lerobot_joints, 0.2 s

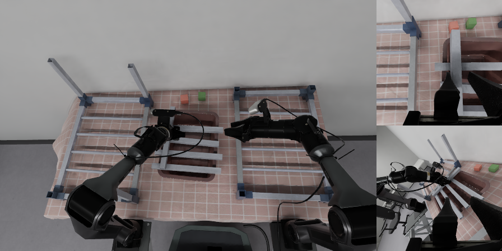R joints 5 86 -58 73 63 -63, 308 -81 257, 22 88 -42, 65 -45 -61, 49. L joints -26 94 -61 19 36 -35, 364 148 129, 49 -6 -87, -12 -99 0, 45. Camera 5 -2 941, 42 9 -90, 0 -100 -9
{"right_j1.pos": 5.4, "right_j2.pos": 85.5, "right_j3.pos": -58.3, "right_j4.pos": 72.9, "right_j5.pos": 63.0, "right_j6.pos": -62.7, "right_grip.pos": 49, "left_j1.pos": -26.0, "left_j2.pos": 93.6, "left_j3.pos": -61.4, "left_j4.pos": 18.9, "left_j5.pos": 35.6, "left_j6.pos": -34.9, "left_grip.pos": 45}

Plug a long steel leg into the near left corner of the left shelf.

{"right_j1.pos": 8.9, "right_j2.pos": 87.4, "right_j3.pos": -58.9, "right_j4.pos": 72.9, "right_j5.pos": 60.5, "right_j6.pos": -66.2, "right_grip.pos": 44, "left_j1.pos": -25.6, "left_j2.pos": 94.2, "left_j3.pos": -60.5, "left_j4.pos": 20.2, "left_j5.pos": 34.5, "left_j6.pos": -35.6, "left_grip.pos": 0}
